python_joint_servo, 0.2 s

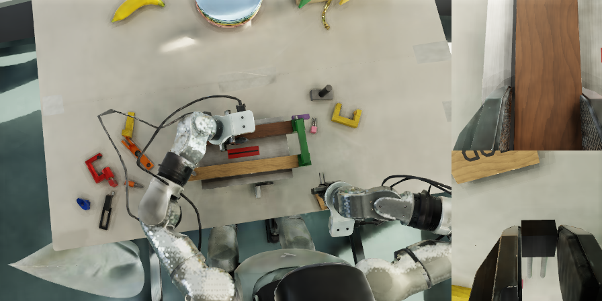R joints -86 -88 90 -51 -25 -14 66, 177 -143 82, 19 0 -98, 0 100 0, 17. L joints -70 44 -58 24 -33 22 -61, 333 38 79, 3 -65 -76, -100 -4 0, 30. Camera 176 101 833, 16 -2 -99, -10 -99 0
right.servo_j([-1.507, -1.542, 1.572, -0.891, -0.431, -0.236, 1.150])
right.gripper.move(0.017)
left.servo_j([-1.226, 0.775, -1.012, 0.425, -0.567, 0.378, -1.070])
left.gripper.move(0.030)

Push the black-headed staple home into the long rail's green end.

right.servo_j([-1.540, -1.437, 1.553, -0.881, -0.370, -0.169, 1.210])
right.gripper.move(0.000)
left.gripper.move(0.000)
